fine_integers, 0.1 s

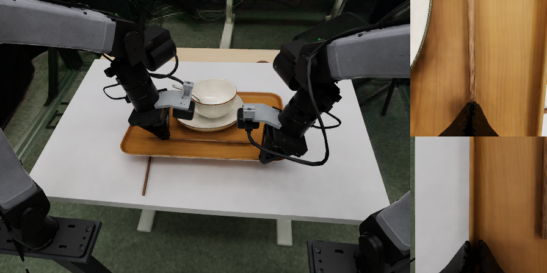R 184 -123 63, -18 41 -89, 98 2 -19, 9. L 231 103 59, -15 -25 -96, -99 -2 16, 3. Camera -167 -67 560, 62 12 -78, 11 -99 -6
18417,-12254,6310,-19316,-18866,-2296,877,23095,10257,5925,20540,-19798,1003,333

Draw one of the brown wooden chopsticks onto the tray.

18417,-12254,6310,-19316,-18866,-2296,0,22595,10316,5420,20454,-19662,815,0
